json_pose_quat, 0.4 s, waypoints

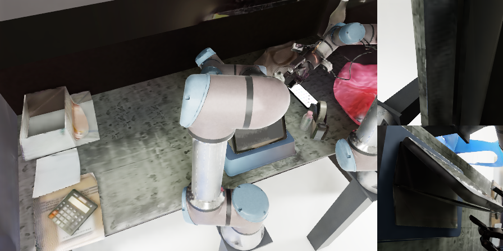R 439 -106 218, -17 83 -53, -10 52 85, 88. L 361 90 179, -47 -54 -70, 83 0 -56, 66. Camera -323 623 1045, 62 -23 -75, -35 -94 0
{"right": {"position": [0.439, -0.106, 0.218], "rotation": [0.049, 0.083, -0.870, -0.483], "gripper": 0.088}, "left": {"position": [0.361, 0.090, 0.179], "rotation": [0.011, -0.590, -0.709, 0.387], "gripper": 0.066}}

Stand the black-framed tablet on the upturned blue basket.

{"right": {"position": [0.439, -0.107, 0.218], "rotation": [0.045, 0.081, -0.870, -0.483], "gripper": 0.087}, "left": {"position": [0.373, 0.133, 0.224], "rotation": [0.010, -0.591, -0.708, 0.386], "gripper": 0.075}}
